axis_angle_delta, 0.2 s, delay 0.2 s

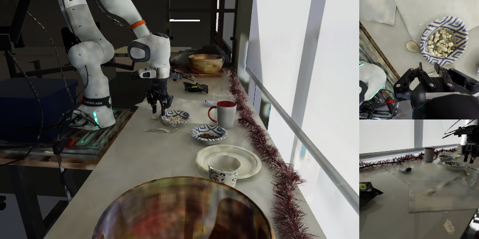R 296 -33 66, -6 5 -100, 90 -43 -7, 45. Camera 509 -1140 477, -10 92 -37, 99 10 0

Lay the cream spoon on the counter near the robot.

position: -1.6 3.3 0.2; rotation: 0.18 0.04 0.98 23.7; gripper: 4.5
